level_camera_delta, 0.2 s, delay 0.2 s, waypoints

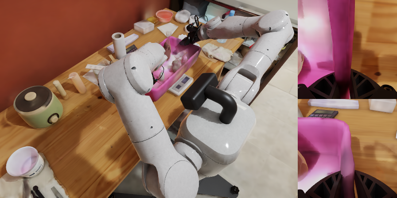R 209 719 971, -60 67 43, 58 0 81, 12. L -73 716 628, -34 91 24, -58 0 -81, 11. Camera 868, 0 81 59, 100 0 0

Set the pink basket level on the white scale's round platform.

R515506513500500501488 L515509513500500499489
